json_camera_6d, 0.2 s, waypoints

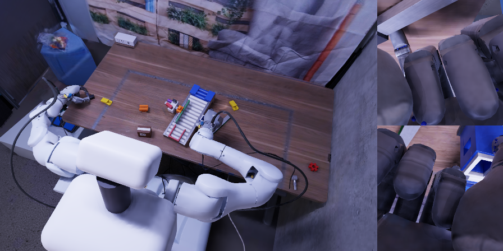R 88 -28 1317, -12 21 97, -76 61 -22, 45, tips -54 -136 241, -50 -191 241, -19 -136 143, 4 -133 146, 21 -137 140. L -594 -164 1514, 29 38 88, -33 -82 47, 14, tips -77 154 214, -77 178 215, -35 142 113, -14 142 110, 7 145 107. Camera 1221, 0 -51 -86
{"right": {"position": [0.088, -0.028, 1.317], "rotation": [0.634, 0.769, -0.086, -0.764, 0.605, -0.223], "gripper": 0.045, "thumb": [-0.054, -0.136, 0.241], "index": [-0.050, -0.191, 0.241], "middle": [-0.019, -0.136, 0.143], "ring": [0.004, -0.133, 0.146], "little": [0.021, -0.137, 0.140]}, "left": {"position": [-0.594, -0.164, 1.514], "rotation": [-0.898, 0.426, 0.113, -0.331, -0.821, 0.465], "gripper": 0.014, "thumb": [-0.077, 0.154, 0.214], "index": [-0.077, 0.178, 0.215], "middle": [-0.035, 0.142, 0.113], "ring": [-0.014, 0.142, 0.110], "little": [0.007, 0.145, 0.107]}}

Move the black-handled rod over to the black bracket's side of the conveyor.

{"right": {"position": [0.088, -0.028, 1.317], "rotation": [0.634, 0.769, -0.086, -0.764, 0.605, -0.224], "gripper": 0.047, "thumb": [-0.054, -0.137, 0.241], "index": [-0.049, -0.190, 0.241], "middle": [-0.019, -0.135, 0.144], "ring": [0.004, -0.133, 0.146], "little": [0.021, -0.137, 0.140]}, "left": {"position": [-0.594, -0.163, 1.514], "rotation": [-0.899, 0.424, 0.106, -0.331, -0.820, 0.468], "gripper": 0.000, "thumb": [-0.077, 0.154, 0.214], "index": [-0.077, 0.178, 0.215], "middle": [-0.035, 0.142, 0.114], "ring": [-0.014, 0.142, 0.110], "little": [0.007, 0.145, 0.107]}}
